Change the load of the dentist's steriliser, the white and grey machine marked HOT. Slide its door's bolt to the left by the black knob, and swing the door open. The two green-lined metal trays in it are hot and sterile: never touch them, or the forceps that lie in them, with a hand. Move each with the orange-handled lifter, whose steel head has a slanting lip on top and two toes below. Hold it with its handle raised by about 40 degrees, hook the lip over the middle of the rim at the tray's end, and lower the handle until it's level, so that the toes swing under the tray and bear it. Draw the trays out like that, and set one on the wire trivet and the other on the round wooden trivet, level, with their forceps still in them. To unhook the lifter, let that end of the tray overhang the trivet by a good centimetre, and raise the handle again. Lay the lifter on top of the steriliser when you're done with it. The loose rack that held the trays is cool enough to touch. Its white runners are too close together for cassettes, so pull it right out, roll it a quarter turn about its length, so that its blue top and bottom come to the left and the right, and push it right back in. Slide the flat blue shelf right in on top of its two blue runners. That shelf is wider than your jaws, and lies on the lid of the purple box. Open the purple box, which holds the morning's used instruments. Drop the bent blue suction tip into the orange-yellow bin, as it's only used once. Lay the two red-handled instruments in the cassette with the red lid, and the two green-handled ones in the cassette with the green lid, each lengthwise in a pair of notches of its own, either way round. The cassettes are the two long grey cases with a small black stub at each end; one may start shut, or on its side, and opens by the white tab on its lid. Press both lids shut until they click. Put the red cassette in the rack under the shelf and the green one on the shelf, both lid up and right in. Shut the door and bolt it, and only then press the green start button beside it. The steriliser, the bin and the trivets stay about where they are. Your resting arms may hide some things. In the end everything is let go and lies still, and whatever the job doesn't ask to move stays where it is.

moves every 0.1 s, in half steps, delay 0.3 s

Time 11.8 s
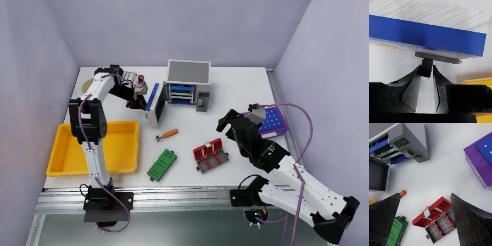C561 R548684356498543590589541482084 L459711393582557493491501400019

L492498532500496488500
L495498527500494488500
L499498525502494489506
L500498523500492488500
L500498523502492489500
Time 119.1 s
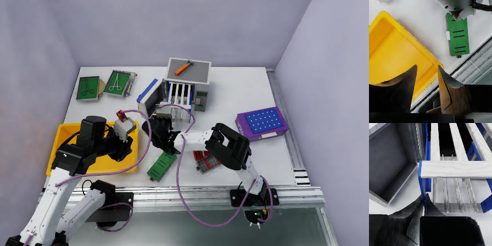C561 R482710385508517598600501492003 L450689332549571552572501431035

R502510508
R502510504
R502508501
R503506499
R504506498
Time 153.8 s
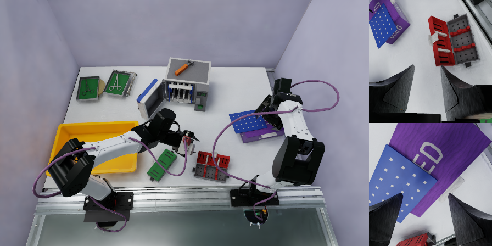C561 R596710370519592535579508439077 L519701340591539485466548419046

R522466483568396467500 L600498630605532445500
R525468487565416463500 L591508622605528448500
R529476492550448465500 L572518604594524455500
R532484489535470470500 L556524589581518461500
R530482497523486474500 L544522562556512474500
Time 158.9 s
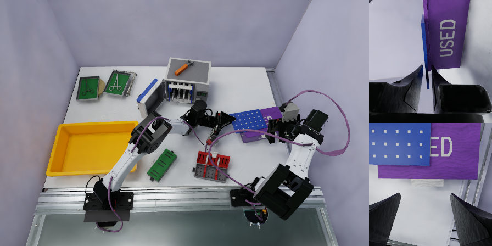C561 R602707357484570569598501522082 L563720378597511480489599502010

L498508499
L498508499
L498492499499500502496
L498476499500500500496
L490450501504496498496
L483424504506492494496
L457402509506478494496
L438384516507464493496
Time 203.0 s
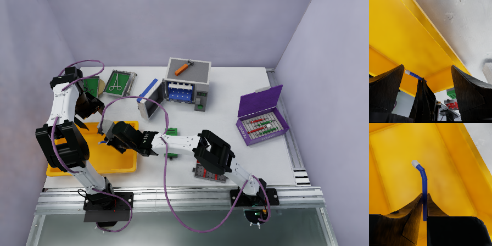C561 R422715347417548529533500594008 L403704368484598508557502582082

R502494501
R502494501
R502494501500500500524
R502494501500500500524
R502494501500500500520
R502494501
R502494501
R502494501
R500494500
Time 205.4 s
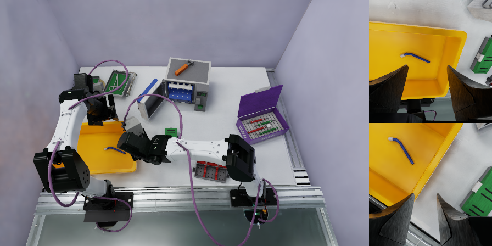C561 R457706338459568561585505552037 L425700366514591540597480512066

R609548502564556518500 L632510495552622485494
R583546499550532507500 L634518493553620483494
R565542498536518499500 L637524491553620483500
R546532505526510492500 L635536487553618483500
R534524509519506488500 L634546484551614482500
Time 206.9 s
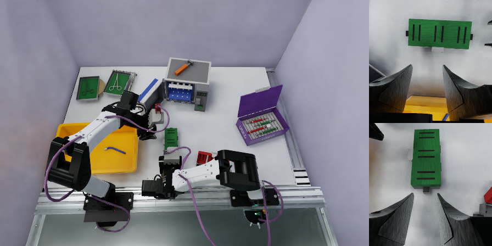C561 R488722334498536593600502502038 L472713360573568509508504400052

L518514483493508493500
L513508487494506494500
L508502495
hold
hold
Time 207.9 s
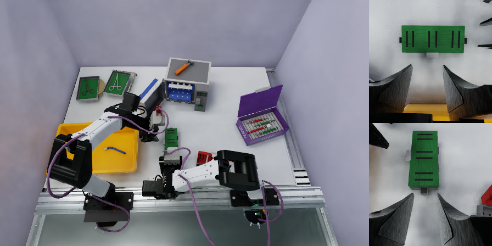C561 R489722334498535594600500502038 L475715358577564503503501400052

R481530512499498509500 L518516513511498497500
R476544516499498509500 L524520518515496495500
R480550521 L524526515514496497500
R484552523498500503500 L521528511511494497500
R494546517498500499500 L513526506504494500500
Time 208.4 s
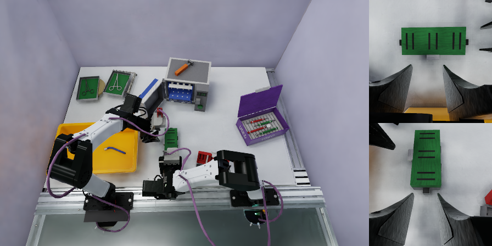C561 R488724334497534594600502503038 L477717358577563504502504400052

R502540513498500496500 L506524501501494503500
R501528506 L500516504500492504500
R500520504 L496510507500492504500
R498514503 L494506510500492504500
R498512503 L492504509500492504500
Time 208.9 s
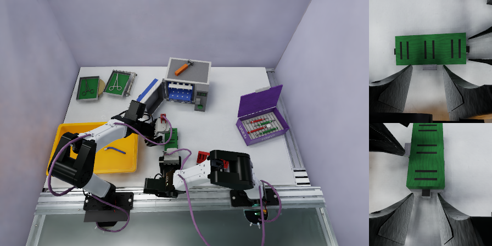C561 R488731337497534594600501503038 L481722356579561504499507400052

R499512502 L493506507500492504500
R501512503 L493504507500492504500
R501512503 L493504507500494504500
R499510502 L494504506500494504500
R498506499 L495502504
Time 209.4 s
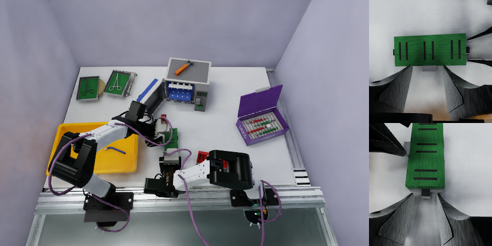C561 R488732337497534594600501503038 L481722356579561504500507400052

R497504498
hold
hold
hold
hold
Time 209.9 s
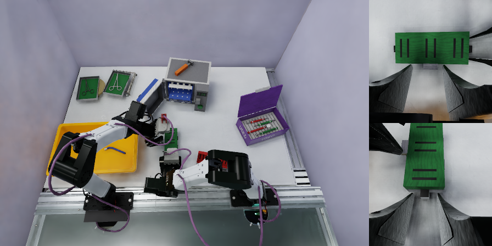C561 R488733338497535594600500503038 L480723357578563506503507400052

hold
R498498499500500500462
R498498499500500500462
R500498500500500500476
R500498500500500500488
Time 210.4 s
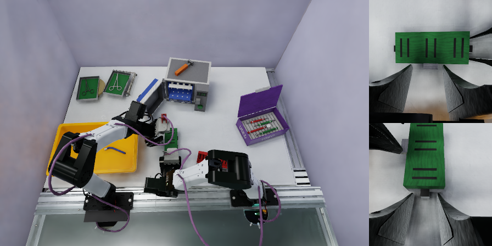C561 R488733338497535594600500503024 L480723357578563507503507400052

R500498500500500500487 L501504498
R500498500500500500487 L499512497497502501500
L499522494493500503500
L499530494491500504500
L497532493488500504500
L497532493489500503500
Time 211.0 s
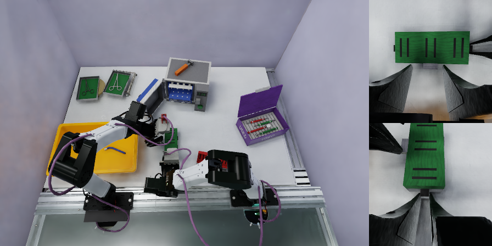C561 R488733338497535594600500503014 L480724357578563506503507400052

L498520496492500502500
L498512496
L498508499
L498506499
L498506499
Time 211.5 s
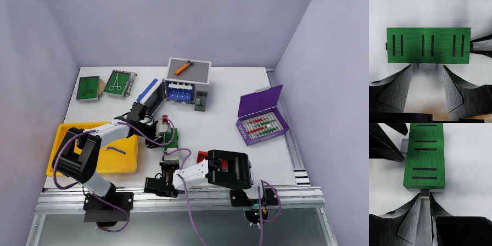C561 R488733338497535594600500503014 L480728356576565503503502400052

L498506499
L498504499
hold
hold
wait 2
L500498500500500500495
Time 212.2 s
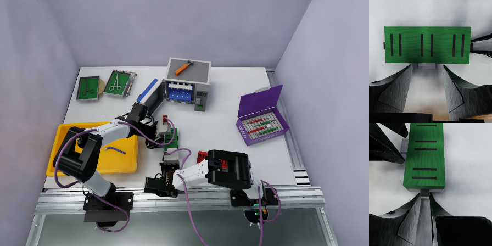C561 R488733338497535594600500503014 L480729356576565503503501400052

L500498500500500500495
L500498500500500500493
L500498500500500500493
L500498500500500500493
L500498500500500500493
L500498500500500500493
L502498501501500498493
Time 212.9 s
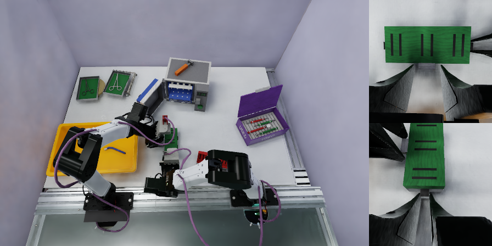C561 R488733338497535594600500503014 L480729356576565503503501400042

L502498501501500498493
L502498501501500498493
L502498501501500498493
L502498501501500498493
L500500500500500500493
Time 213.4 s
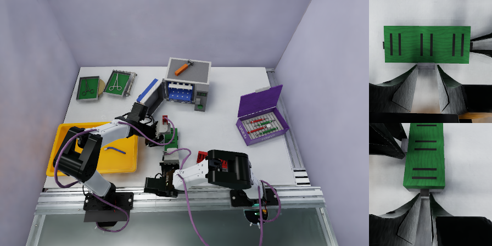C561 R488733337497535594600500503014 L480729355576565502503500400031

L500500500501500498495
L500500500500500500495
L502488497497500501506
L504478493
L510464495493500503500
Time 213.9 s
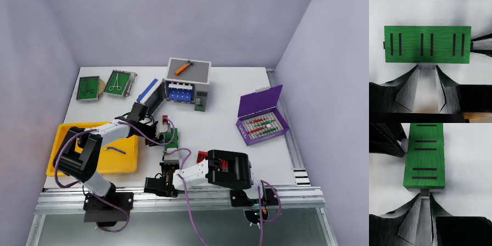C561 R488733337497535594600500503014 L480729356576565503503500400028

L516450493492498505500
L526438495493496515500
R503504499 L534430498495492520500
R504508498 L544430497497492536500
R500512496 L551432494496492545500
R495508497 L561444496499494551500
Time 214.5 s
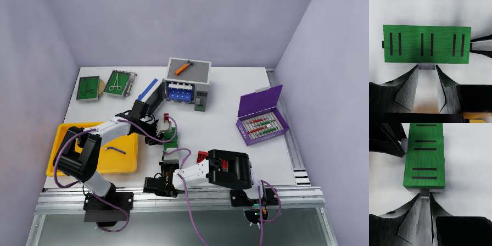C561 R488731338498533594600500503014 L480726356570571502505498400028

R494506499 L560468497499494556500
R497504498 L553494498497494557500
R496502500 L553502498501496552500
L554508500502498542500
L554516500503500533500
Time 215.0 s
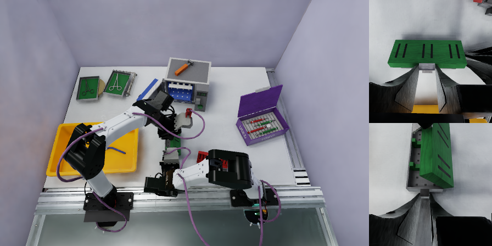C561 R488733338498536593600499503014 L492716356552586501504498400028

L547516501503502521500
L543516503503502514500
L528512503502502508500
L520510503503502507500
L513508501
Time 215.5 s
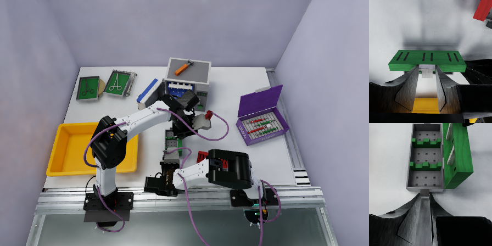C561 R488733338498536593600500503014 L502716357534594500504499400028

L511506502
L511506502
L511506502
L511506502
L508504503
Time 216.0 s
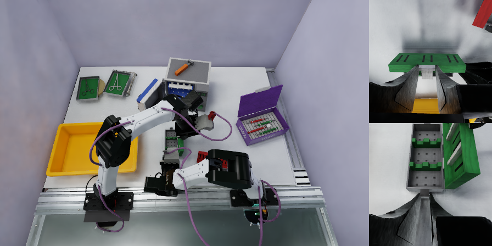C561 R488733338497536593600501503014 L504717357532595499504498400028

L505502503
hold
hold
hold
hold
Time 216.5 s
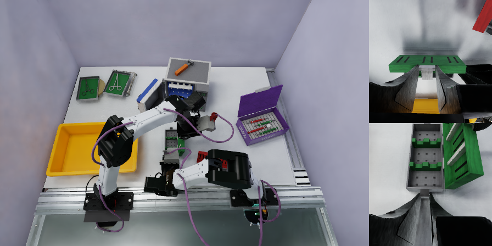C561 R488733338498535593600501502014 L505718357530595501503500400028

R500498500500500500525 L499500502501500498522
R500498500500500500525 L499500502501500498522
R500498500500500500523 L499500502501500498518
L495500497
L492500495
L493500493
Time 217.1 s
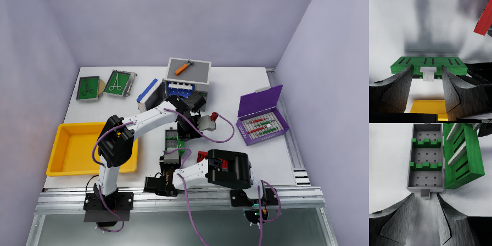C561 R488733338497535593600501502037 L506718357531595502503501400049

L493500493
R510486495500502496500 L487486490497500505500
R519474488501502491500 L481470488495500504500
R529450476499504490500 L467446484493498507500
R538430469499506490500 L458422484493498507500
R558414468496512500500 L446408500499490502500
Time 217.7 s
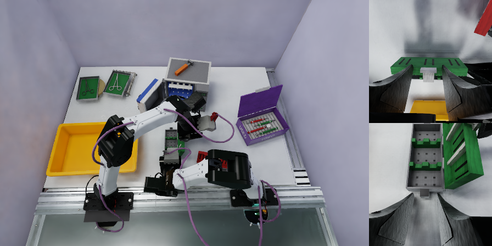C561 R488733338498536593600500502038 L506718357531595501503500400050

R576402472493518507500 L434402516505482496500
R615400477485528512500 L401410535506468494500
R642404480480536513500 L376420548507458493500
R663414488474542515500 L349438546504452498500
R679428496471546513500 L334454536499448502500
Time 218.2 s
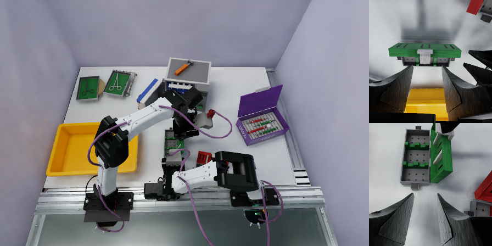C561 R494722332502537593600497499038 L499709356528596500507498400050

R686448512467546508494 L333460531496448502500
R683460527464546508494 L334462529496448502500
R672474541463542510493 L333462526496448502500
R659486547462536512500 L334462524496448502500
R643500554462530512500 L339462520496450502500
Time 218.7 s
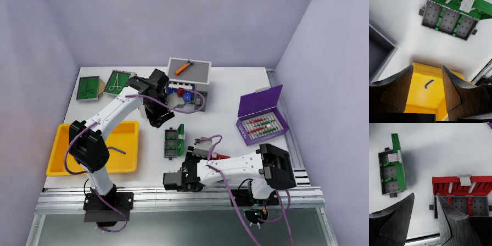C561 R518705333515549586597510477035 L472699367528595511536500407050

R626510559464524513500 L345458522497452501500
R610520561467518515500 L366452523503458499500
R598526566469514516500 L384454524504464500500
R593532570472514518495 L415468520503476499500
R594534577476514520495 L437478518502484501500
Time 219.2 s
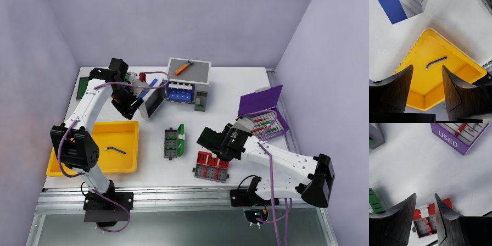C561 R550699346534565568581516444030 L440695374522596518568499426050

R603542580475518522500 L465488511500492500500
R613546584475522525500 L482492506
R616548582477528526500 L490492501
R619540581484530525500 L492492502
R607538566489528521500 L492492502
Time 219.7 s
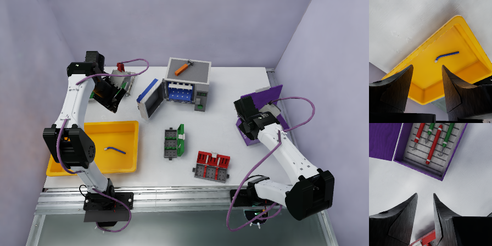C561 R577704359543579544562510422025 L426690377518595524578501438050

R598536551490526520500 L492492502
R570526539495518516500 L494496501
R553516533500512512500
R526506523504504509500
R510498518506500506500
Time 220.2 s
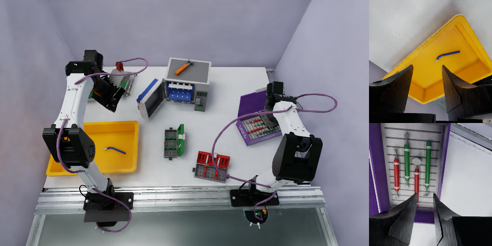C561 R602715369543588518537501407025 L425689378518595525578501438050

R501494517507498507500
R499494516507498507500
R498496515506498506500
R499498513506498506500
R500498512505498503500
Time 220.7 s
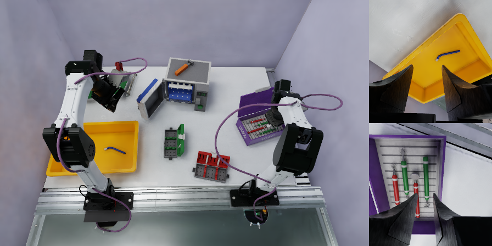C561 R607717371542589514533499406025 L425689378518595524578501438050

R500498507
R500498504
hold
hold
hold
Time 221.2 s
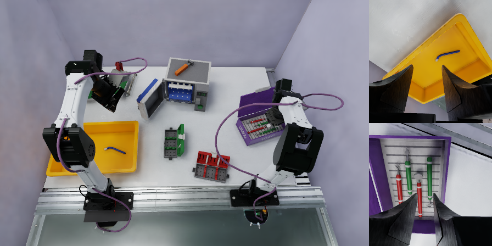C561 R607716372540590516534502406025 L425689378518595524578501438050

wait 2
R499506497497500501500
R499512497494500501500
R499526494491500504500
R498540492485500505500
R496552491480500506495
R495558490479500508495
R495552490480500506500
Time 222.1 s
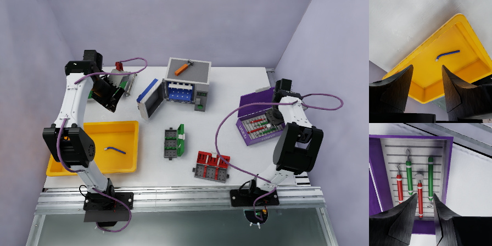C561 R607718373540591515534501406025 L425689378518595524578501438050

R496544491482500506500
R498532492488502504500
R498524492489502503500
R498516492493500503500
R499510494
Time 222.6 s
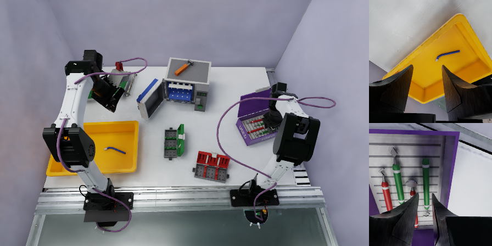C561 R606728371536593505534491406021 L425689378518595524578501438050

R499506494
R499506494
R499506494
R499506494
R497506493
R499504494
R499502494
R499502494
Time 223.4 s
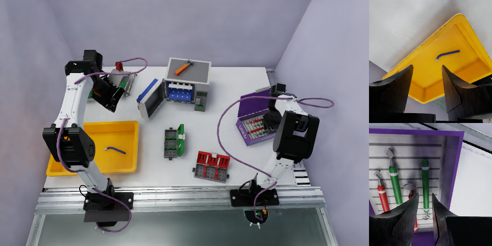C561 R606730371535593503534490407021 L425689378518595524578501438050

R499502494
R499500494
R499502494
R499502494
R499502494
R499502494
R499500494
R499500494
hold
R499500497498502499479
R499500497498502499479
R500500500498502499489
R501500503501500498492
R502500504501500498492
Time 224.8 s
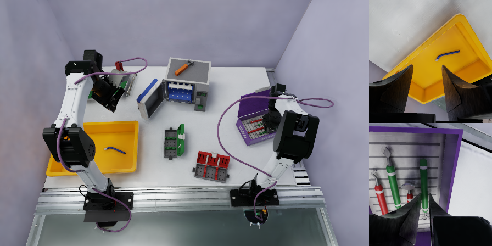C561 R606730370535594501534488407011 L425689378518595524578501438050

R502500504501500498492
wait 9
R501482506507500497492
R502466508514500497492
R503432511525500494492
R505400515537500490492
R499378513543500487492
R493374507543498487492
R467404489530492490492
R443432474518486494492
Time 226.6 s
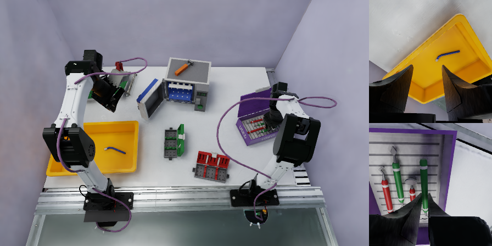C561 R607721372538592511534498406010 L425689378518595524578501438050

R401454455502476497492
R376466437491472499492
R357462435487468499492
R351454433487468499492
R351440445489466498492
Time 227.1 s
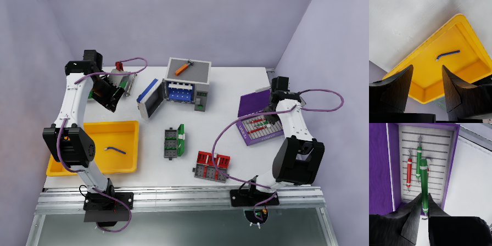C561 R597707371540588527543508410010 L425689378518595524578501438050

R352424462495468497492
R353418475498466496492
R353430479492466495492
R353444482488464493492
R352450484488464493492
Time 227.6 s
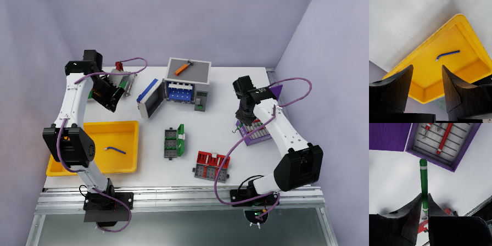C561 R561695365530589535570504429010 L425689378518595524578501438050

R350462484490460494492
R347472485492458495492
R343498487492454497492
R338518491494452499492
R339552490496450502492
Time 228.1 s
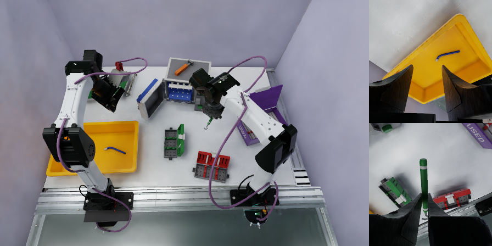C561 R529686366522590539587500451010 L425689378518595524578501438050

R338574491499448506492
R353598487498450511492
R359606488500454514492
R394608481500462512492
R420608477497468508492
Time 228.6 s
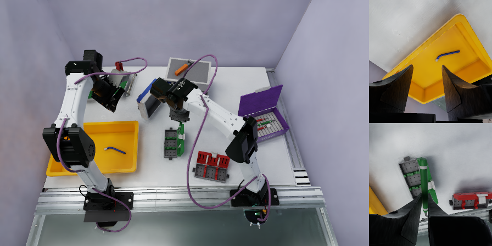C561 R495698365510590542598498481010 L425689378518595524578501438050

R454590472494476501492
R477568472491482499492
R487536480493488500492
R493516484494492501492
R491506488496494502492
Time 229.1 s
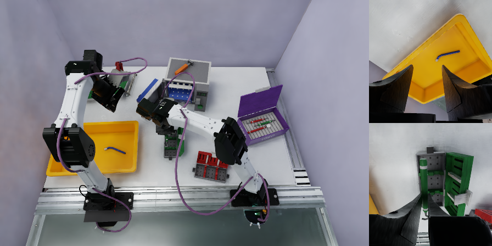C561 R483717361504591541600497497010 L425689378518595524578501438050

R494504487496494502492
R494504487496494502492
R494504487496494502492
R497502486494494501492
R497500489496496502492
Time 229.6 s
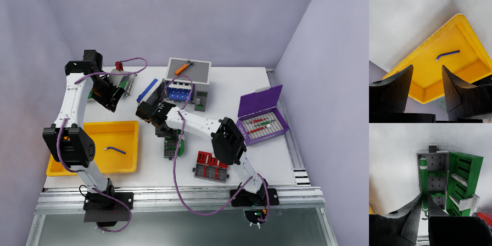C561 R483720361504591541600496498010 L425689378518595524578501438050

R499496494
R501496498
R500490500
R499488502
R501488503
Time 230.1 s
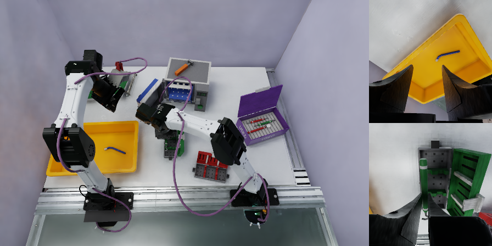C561 R482722359503592538600496501010 L425689378518595524578501438050

R501490503
R501490503
R501490503
R501490503
R501490503
R501492503
R502496501
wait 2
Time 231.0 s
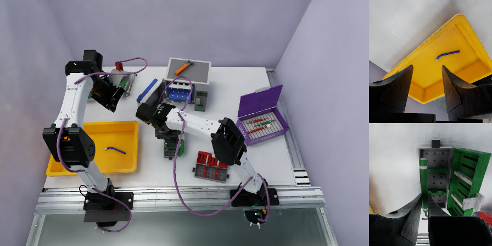C561 R482721359502592539600497501010 L425689378518595524578501438050

hold
R502510501499500497492
R502518501496502495492
R503534502495502492492
R506550501493502489492
R504562500491502485492
R506576499490502482492
R506574499490502482492
R506560499492502486492
R502540501495502490492
